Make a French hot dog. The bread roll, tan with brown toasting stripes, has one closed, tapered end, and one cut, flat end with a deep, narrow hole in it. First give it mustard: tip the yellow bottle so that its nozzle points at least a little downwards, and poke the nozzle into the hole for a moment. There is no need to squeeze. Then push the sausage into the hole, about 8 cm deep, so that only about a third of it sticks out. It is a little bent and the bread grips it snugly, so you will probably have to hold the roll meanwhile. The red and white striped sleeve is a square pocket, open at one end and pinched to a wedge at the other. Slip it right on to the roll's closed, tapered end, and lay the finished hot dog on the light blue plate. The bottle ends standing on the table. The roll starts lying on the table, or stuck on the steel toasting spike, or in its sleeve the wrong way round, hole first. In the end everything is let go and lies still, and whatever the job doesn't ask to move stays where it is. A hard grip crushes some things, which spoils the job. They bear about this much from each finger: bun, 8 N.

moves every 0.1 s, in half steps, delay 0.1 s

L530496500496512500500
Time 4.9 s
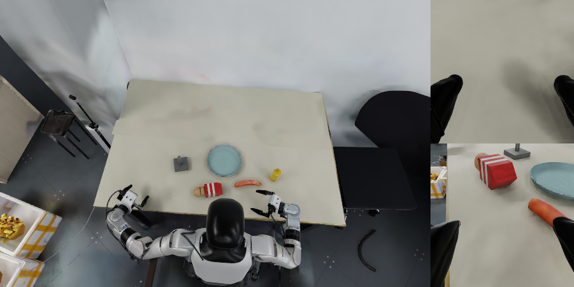C562 R551779326408518535535498594082e581764264 L419788338534546582583526451081e439755273

L560492499492522499500
L568490501492524497500
L574488502494524496500
L578488502492526497500
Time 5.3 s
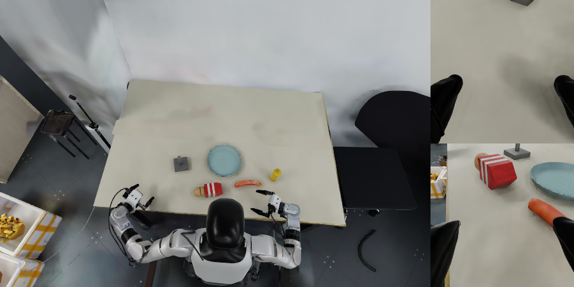C562 R551779326408518535535498594082e581764264 L428787338543550575577523441081e438754269

L570490500494524496500
L572490502492526497493
L576488500492528497493
L568490499492524497500
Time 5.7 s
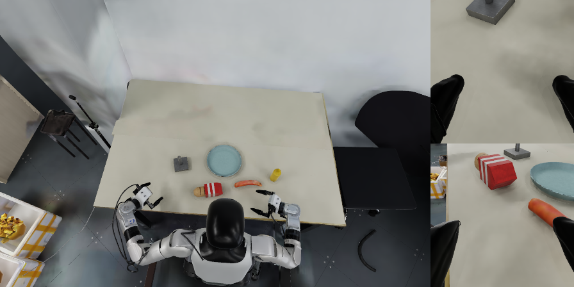C562 R551779326408518535535498594082e581764264 L441785338555552565566520428077e438753268

L570490496492524497500
L576490496490526497500
L568490497490524497500
L570490498490526497495
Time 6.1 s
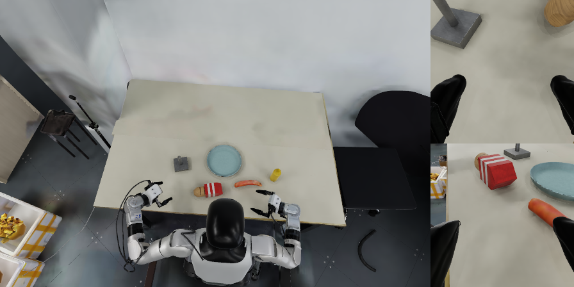C562 R551779326408518535535498594082e581764264 L454784337565555552554515417075e437752269

L574490498490526497495
L568490497492524497500
L570492494490524497500
L568492497490524497500
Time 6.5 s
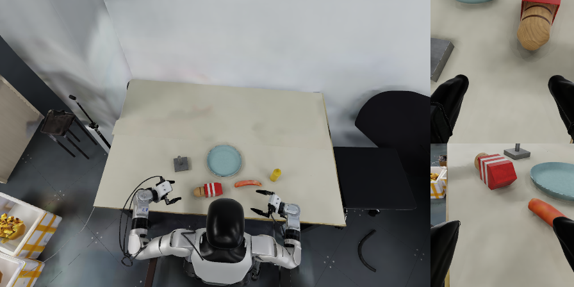C562 R551779326408518535535498594082e581764264 L465782337572557539541510410071e436751273

L566492497490524499500
L542498495492514499500
L534498495494512498495
L530496498496510498495
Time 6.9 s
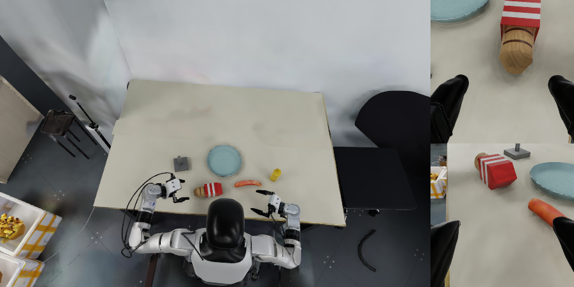C562 R551779326408518535535498594082e581764264 L476781337577558526528505404070e436750279

L532492501496512498500
L528496500496510498500
L522496500496508498500
L518496499498506498500
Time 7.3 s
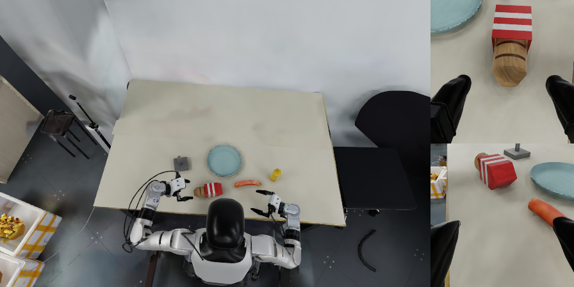C562 R551779326408518535535498594082e581764264 L481780336579558519522503402066e437750282

L518494501498506498500
L518494503
L518494503498506498500
L514496501
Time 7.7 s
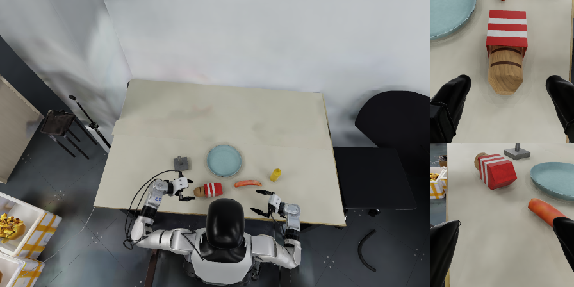C562 R551779326408518535535498594082e581764264 L484780336580559515518501402066e437750284

L508496501
L502496502
L502494504
L502494504
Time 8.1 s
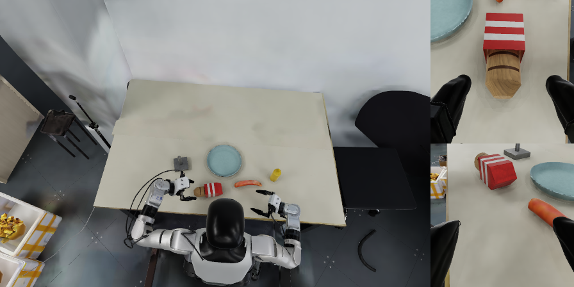C562 R551779326408518535535498594082e581764264 L485780336580559513516500401066e438751285

L502496504
L500496502
L500496502
hold
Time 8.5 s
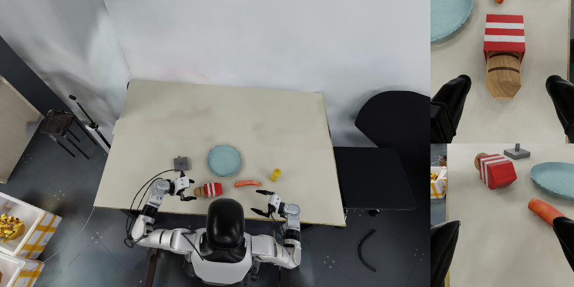C562 R551779326408518535535498594082e581764264 L485780336580558513516500401066e438751285

hold
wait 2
L513526507
L523546510
L519550511
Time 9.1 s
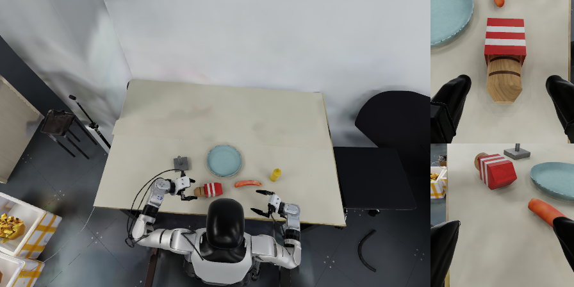C562 R551779326408518535535498594082e581764264 L487781337581557514516500401066e438752286

L514548503498498504495
L514542503500500504495
L514538501500500502495
L512532501500500502495
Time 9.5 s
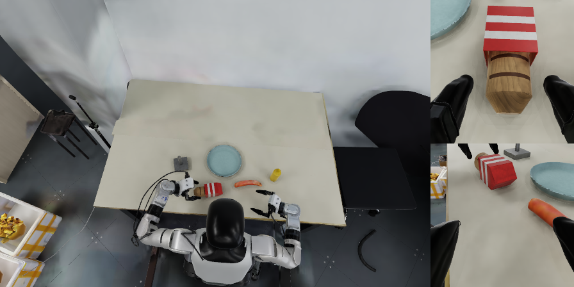C562 R551779326408518535535498594082e581764264 L490788338581557514517500401061e441756287

L510528499
L508524499
L508522499
L508520499
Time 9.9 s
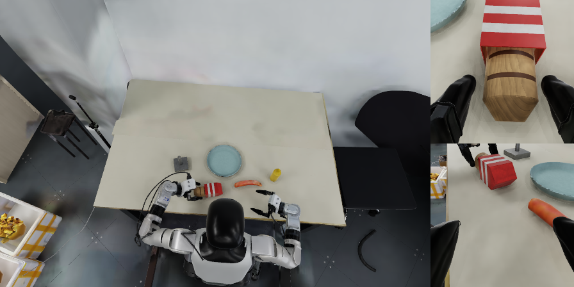C562 R551779326408518535535498594082e581764264 L492792338581557514517500402058e443758287

L508520499
L508516499
L504512498500502502495
L502508498500502502495
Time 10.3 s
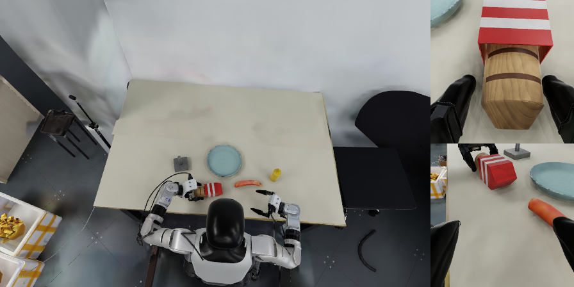C562 R551779326408518535535498594082e581764264 L493794338581557514518500402057e444759288

L502506498500502502495
L504504498498502502495
L504504498498502502495
L502504498500500500495
